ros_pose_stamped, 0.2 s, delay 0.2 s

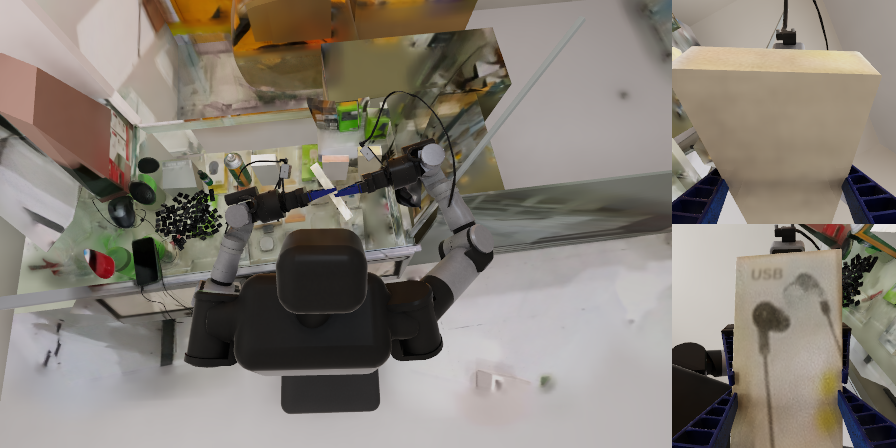R 355 -60 275, -20 97 -12, 45 -2 -89, 80. L 369 -50 280, 26 -95 15, -44 2 90, 84. Camera -35 -41 1206, 30 -1 -95, -3 -100 1
right_pose: {position: {x: 0.3555, y: -0.0602, z: 0.2748}, orientation: {x: -0.709, y: -0.239, z: -0.083, w: 0.658}}
right_gripper: {position: 0.0799}
left_pose: {position: {x: 0.3687, y: -0.0502, z: 0.2804}, orientation: {x: 0.650, y: -0.055, z: 0.258, w: 0.713}}
left_gripper: {position: 0.0841}

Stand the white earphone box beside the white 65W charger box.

right_pose: {position: {x: 0.3553, y: -0.0603, z: 0.2750}, orientation: {x: -0.709, y: -0.239, z: -0.083, w: 0.658}}
right_gripper: {position: 0.1031}
left_pose: {position: {x: 0.3684, y: -0.0510, z: 0.2802}, orientation: {x: 0.652, y: -0.058, z: 0.260, w: 0.710}}
left_gripper: {position: 0.0599}
